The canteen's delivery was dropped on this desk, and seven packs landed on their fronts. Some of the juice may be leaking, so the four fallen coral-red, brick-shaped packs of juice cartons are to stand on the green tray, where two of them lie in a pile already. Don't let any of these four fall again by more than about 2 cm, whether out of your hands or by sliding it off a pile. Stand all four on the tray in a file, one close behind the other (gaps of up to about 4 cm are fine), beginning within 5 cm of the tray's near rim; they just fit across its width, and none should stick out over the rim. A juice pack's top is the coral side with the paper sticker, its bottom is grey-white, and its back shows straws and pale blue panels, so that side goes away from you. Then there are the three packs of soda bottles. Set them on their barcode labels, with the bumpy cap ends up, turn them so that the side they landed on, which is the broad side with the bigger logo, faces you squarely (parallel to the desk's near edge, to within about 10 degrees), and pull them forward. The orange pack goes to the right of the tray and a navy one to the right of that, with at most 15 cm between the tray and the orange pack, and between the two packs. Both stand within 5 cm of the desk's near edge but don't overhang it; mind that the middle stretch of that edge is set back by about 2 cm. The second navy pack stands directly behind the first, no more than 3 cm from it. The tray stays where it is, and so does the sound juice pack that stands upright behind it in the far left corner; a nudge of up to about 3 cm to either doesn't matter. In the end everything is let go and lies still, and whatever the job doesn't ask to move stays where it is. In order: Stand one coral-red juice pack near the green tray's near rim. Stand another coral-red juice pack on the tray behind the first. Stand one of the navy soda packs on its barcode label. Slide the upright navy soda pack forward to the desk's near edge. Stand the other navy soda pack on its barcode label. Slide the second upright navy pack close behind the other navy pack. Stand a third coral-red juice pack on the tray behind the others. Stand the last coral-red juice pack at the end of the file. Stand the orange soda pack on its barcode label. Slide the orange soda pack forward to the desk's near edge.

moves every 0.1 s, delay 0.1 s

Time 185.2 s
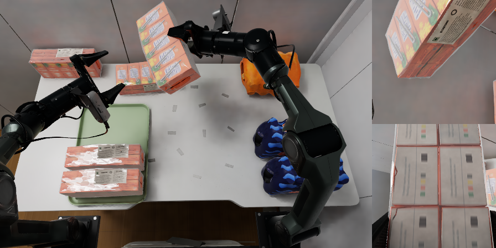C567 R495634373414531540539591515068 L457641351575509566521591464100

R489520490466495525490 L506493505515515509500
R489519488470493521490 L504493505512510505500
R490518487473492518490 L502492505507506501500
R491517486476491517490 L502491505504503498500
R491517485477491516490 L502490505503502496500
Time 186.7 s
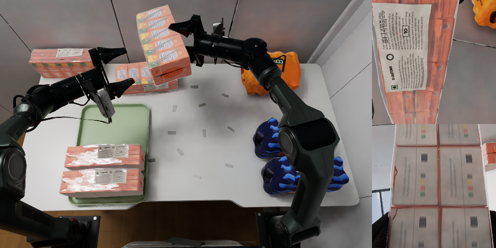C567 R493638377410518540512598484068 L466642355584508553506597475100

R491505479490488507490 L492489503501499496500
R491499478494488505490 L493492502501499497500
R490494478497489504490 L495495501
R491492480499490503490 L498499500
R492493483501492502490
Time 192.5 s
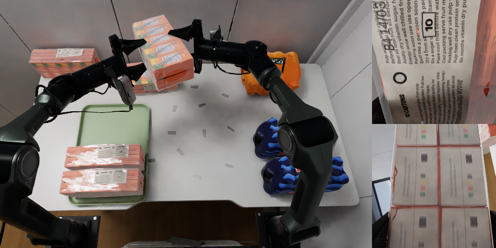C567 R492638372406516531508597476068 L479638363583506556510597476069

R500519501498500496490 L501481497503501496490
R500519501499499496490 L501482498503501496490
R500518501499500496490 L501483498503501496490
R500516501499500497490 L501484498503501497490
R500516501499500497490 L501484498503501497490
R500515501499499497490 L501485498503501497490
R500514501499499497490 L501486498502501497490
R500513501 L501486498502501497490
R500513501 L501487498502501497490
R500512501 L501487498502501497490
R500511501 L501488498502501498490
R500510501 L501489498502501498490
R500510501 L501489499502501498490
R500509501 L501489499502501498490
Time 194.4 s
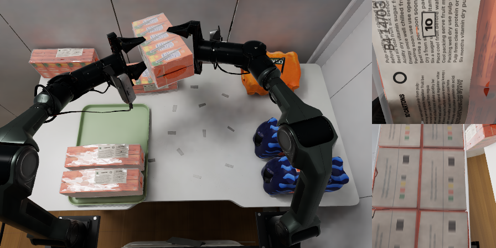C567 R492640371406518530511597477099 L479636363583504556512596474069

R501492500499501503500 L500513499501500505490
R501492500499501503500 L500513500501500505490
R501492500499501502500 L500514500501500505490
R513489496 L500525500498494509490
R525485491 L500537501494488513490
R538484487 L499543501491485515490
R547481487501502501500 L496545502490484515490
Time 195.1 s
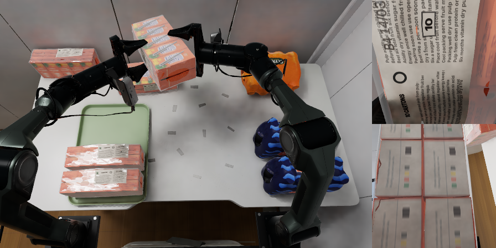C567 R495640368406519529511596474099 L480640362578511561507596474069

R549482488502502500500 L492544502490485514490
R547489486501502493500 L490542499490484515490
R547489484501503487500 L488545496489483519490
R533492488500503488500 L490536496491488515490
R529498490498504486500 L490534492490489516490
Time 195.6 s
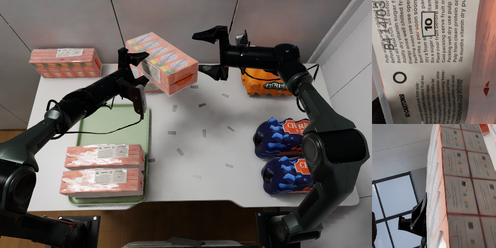C567 R513638363410529531521594475099 L477653361560531574500592461069

R527502491498505484500 L490532488490489516490
R529505490497506480500 L489531484489488519490
R529506491498507478500 L486532482488488520490
R530506492498508478500 L482533482487488522490
R530504493499508478500 L478532482486489523490
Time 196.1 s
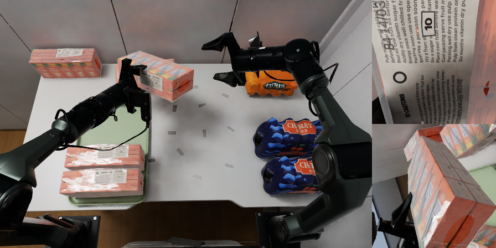C567 R523645358424557533548582468099 L472663355536554576497582443069

R529503493501508478500 L475530482485490524490
R528502492501508478500 L473526483484491524490
R528503492502508478500 L470521485483493523490
R529504491502508478500 L468518485483495523490
R530506491501508478500 L466517485482496522490
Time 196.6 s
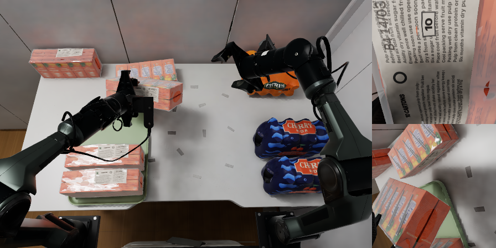C567 R534650353449578537570562464099 L464671346515577562498563422069

R531507491501508478500 L463519484480497523490
R527505492501507481500 L464519486482499522490
R523503493501506485500 L464520488484500521490
R520501494501505488500 L463522490485501520490
R518500494501504489500 L461522490485500520490
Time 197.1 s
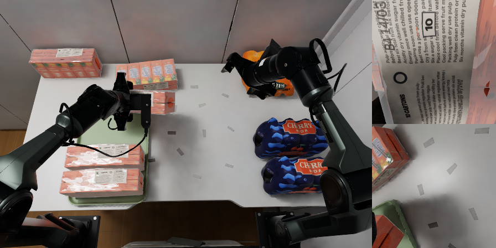C567 R542654351470587539580545461099 L460672341507588547499548412069

R518500494501504489500 L460522489484501520490
R517499494501504490500 L459523487483501520490
R517499494502504490500 L458523485483501520490
R517499494502504490500 L456524483482501521490
R512497496502504493500 L456525480481501521490
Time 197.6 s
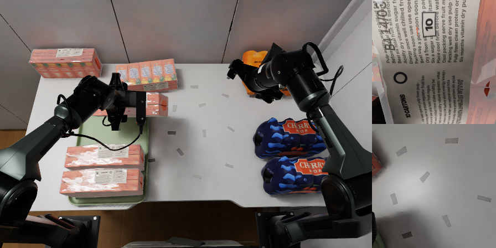C567 R548657348485591539586531459099 L455674339502593536501536407069

R508495498502503497500 L455525478479501521490
R504494500502503500500 L454526476478501521490
R503493500 L453526474478501521490
R503493501 L454527472477501521490
R503493501 L454528469476501521490
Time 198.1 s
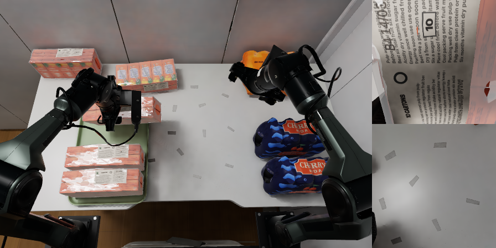C567 R549657347489591540586529458099 L449678336497597522504522403069

R502494501 L454529467475501521490
R502496501 L454528465474502521490
R502498501 L457524467477503520490
R501498501 L460523467478504519490
L462523467479504519490
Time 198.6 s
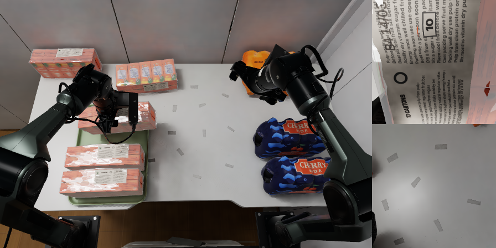C567 R550655347489591541585530457099 L446682333493599510507511401069

L463523466479504519490
L463523465479504519490
L463523464479505519490
L462523463478504519490
L462524461478504520490
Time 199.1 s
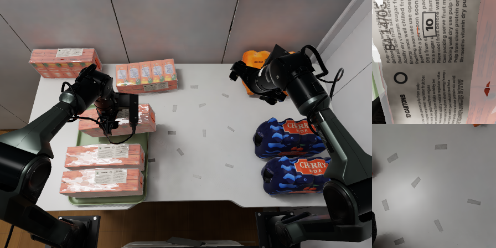C567 R550655347489591541585530457099 L446685333493599508507508401069

L462523462478504520490
L462520463479504519490
L461517464480505519490
L461516465481505519490
L461516465481505519490
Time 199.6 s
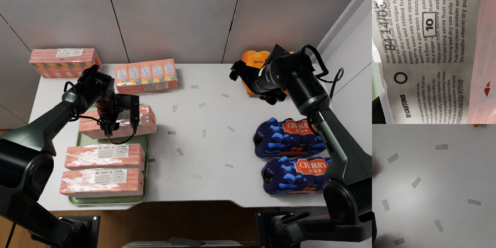C567 R550655347489590541585530457099 L446686332492600506508506401069

L461516465481505519490
L464513466482505518490
L468507471484504516490
L474501478488503512490
L481497484492502509490
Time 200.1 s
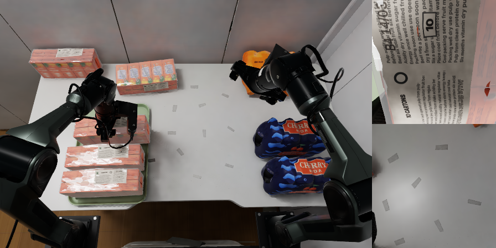C567 R550655347489590541585530457099 L440691326482598495505496400069

L487496487494501506490
L491497489495500504490
L494498490495500503490
L497498492496500502490
L498499495
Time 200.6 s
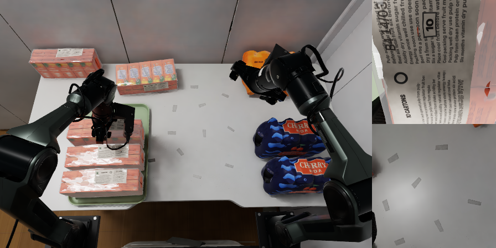C567 R550655347489590541585530457099 L437690324477597490504491400069

hold
hold
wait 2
L500502502504500497490
L501505504507500494490
L501509504506500495490
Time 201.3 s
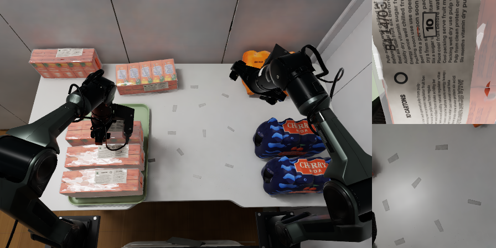C567 R550655347489590541585530457099 L437690323478597491503492400069

L502511505505500496490
L504509504503499497490
L504509503502499497490
L504509502502499498490
L503511500502499498490
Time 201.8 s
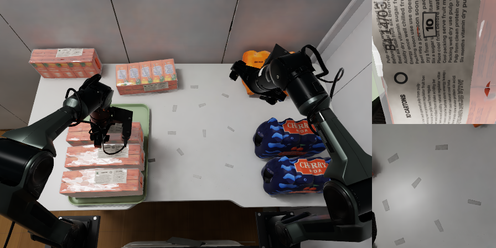C567 R550655347489590541585530457099 L436693323480598494502495400069

L503512500
L503510500
L503509501
L503509501
L502509501
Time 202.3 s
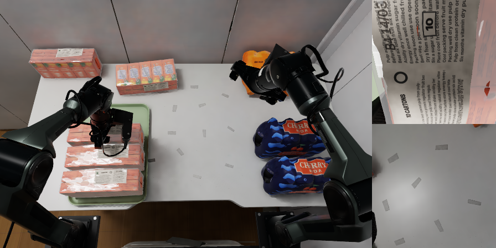C567 R550655347489590541585530457099 L436694322480598495502495400069

L502509501
L503509501
L502508501
L502508500
L502507500
L501507500
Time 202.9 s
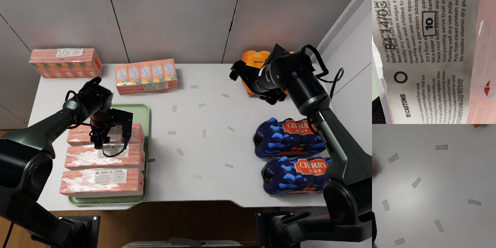C567 R550655347489590541585530457099 L436694322480598496502496400069

L501507500
L500503499499499500515
L499499497499500501515
L500493499499500501513
L500486497497501501500
L501476497496501501500
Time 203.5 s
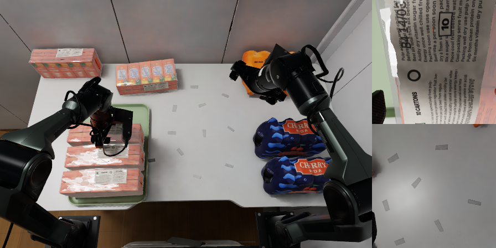C567 R550655347489590541585530457099 L437693324481598498503499400082

L502467496496502501500
L501475496496502501500
L501486494496503501500
L501496493495503500500
L501499492495503500500
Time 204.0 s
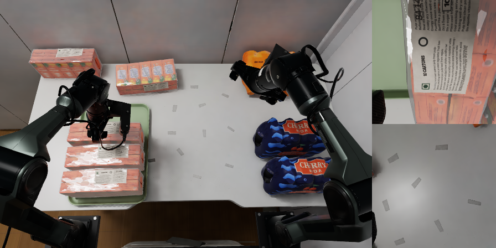C567 R550655347489590541585530457099 L436685325480598499504500400082

L501499492495503500500
L501499492495502500500
L502499494496502500500
L502499496
L502500498
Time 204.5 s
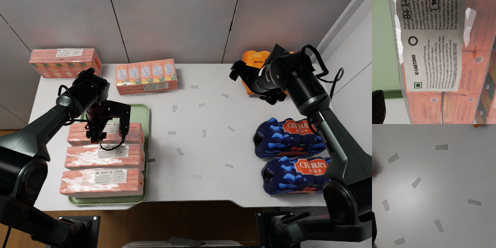C567 R550655347489590541585530457099 L436684324480598496502496400082

hold
hold
hold
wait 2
R490505510500497501500 L500499503501495498517
R480510520501494502500 L501498506501491495517
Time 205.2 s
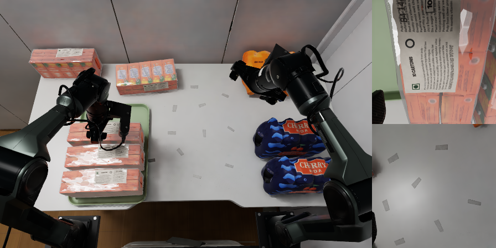C567 R549655348489590542585530457099 L437684324481598496502496400090

R471516527501492502500 L501497508501487493509
R474515521500493502500 L499498507501488495500
R472516520500492502500 L499499507501487495500
R470516523501491503500 L499500508500486494500
R465518527501490503500 L500501510500485493500
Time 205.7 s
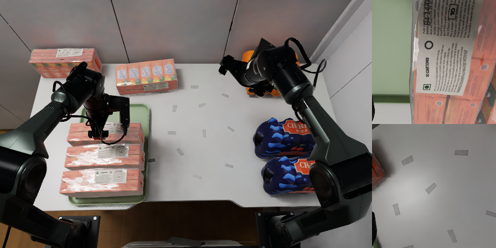C567 R539661359483589542588533466099 L438683327491599496517498402099

R472515520501492503500 L499501508500488495500
R471516519501492503500 L499502508500488495500
R470517521501492503500 L500502510500486494500
R465519526502490503500 L500502512500484493500
R471516519501492503500 L499502510500487495500
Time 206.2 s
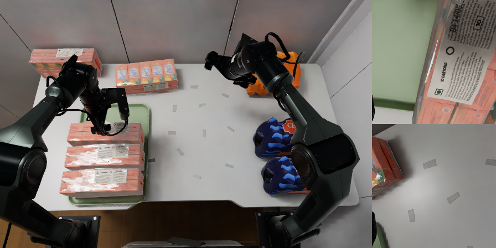C567 R530667367476588541590536475099 L439683330499600495531496405099

R471517518501492503500 L499502510500488495500
R469518519502492504500 L499502511499487494500
R465520523503490504500 L500502514499485493500
R471517516502492503500 L499502511499487494500
R471518516502492503500 L499503510499487494500
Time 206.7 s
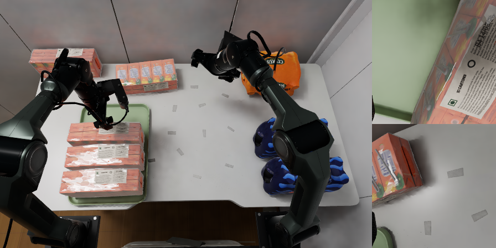C567 R518674376469586541591540486099 L439683335508600496546492411099

R469519517503492504500 L499503511499486494500
R464522521504491504500 L499503514499485493500
R471519515503492503500 L499502512499488495500
R471520513503492503500 L498502512499488494500
R469522514503492504500 L499502513499486494500
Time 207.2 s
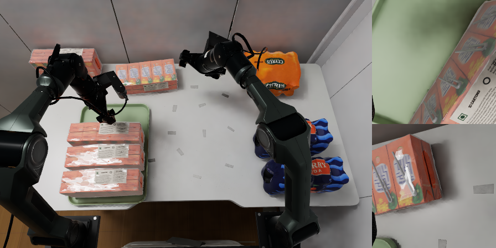C567 R509682382462583541590543495099 L440684339516599496556488418099

R465525517504492505500 L498502515499484493500
R471521512503493504500 L498502512499487494500
R472524508503494503500 L498502513499487494500
R471526508503494503500 L498502515499486493500
R467530509504494503500 L498502518498484492500
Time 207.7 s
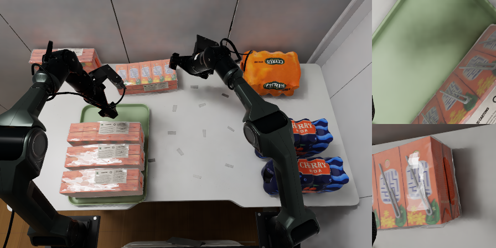C567 R499691388455580541588547504099 L440685344524597498568482429099

R469534505503495503500 L498503522498481490500
R473534500501497502500 L497503525498479489500
R482522498 L497503527497477488500
R488510498 L497503529497476487500
R493501500 L497504530497476486500
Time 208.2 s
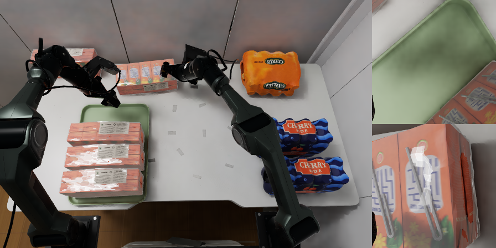C567 R491703388453578540587548508099 L440686354540592504581467451099

R495498500 L496504531497476486500
R495500499 L496504533498477486500
R495501499 L495505534498477486500
R496502498 L496507536497477486500
R497502498 L496509537497476486500
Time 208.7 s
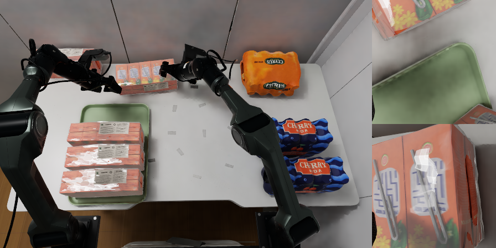C567 R490702389452578541587549508099 L440689365555583513583449477099

R498501499 L499514535497478488500
L501517530498481490500
L501517525499485492500
L500514520500488494500
L500512515501492496500
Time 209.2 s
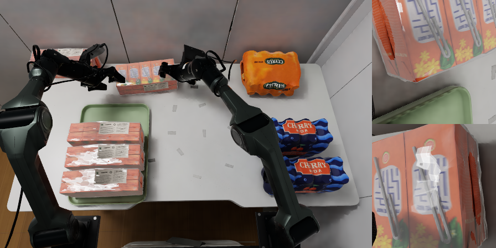C567 R490702388452578541587549508099 L442695373561576521579439494099

L500510511501494498500
L500509508501496499500
L500508507501497500500
L500509506
L501509505
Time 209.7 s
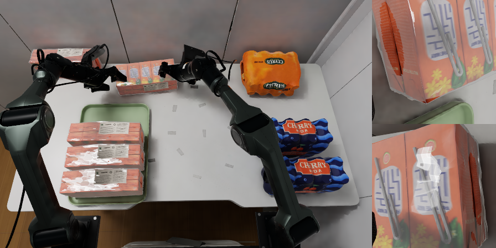C567 R490702389452577541587549508099 L442699375562575523578437498099

L502509505
L501507504
L500505503
L499503503
L498503502
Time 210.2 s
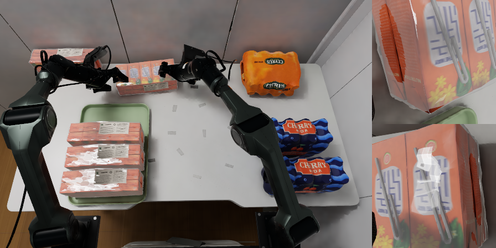C567 R490702388452577541587549509099 L443700376562575524578437498099

L498503502
L498503502
L498503501
L499503501
L499502500
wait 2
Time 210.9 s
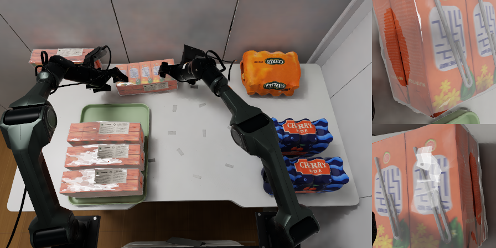C567 R490702388452578541587549509099 L442701377561575525578438498099

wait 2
R493500498 L507499501
R487500497 L513499502
R484500496 L517499503
R485501496 L517498504
R491501497 L510498503
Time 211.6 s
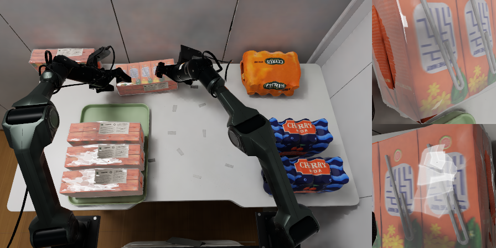C567 R485702387451577541586550509099 L447701376561575524578437497099

R494501499 L507497504
R494500499 L507497505
R492500499 L509496505
R490500498 L510496505
R487500497 L511496505
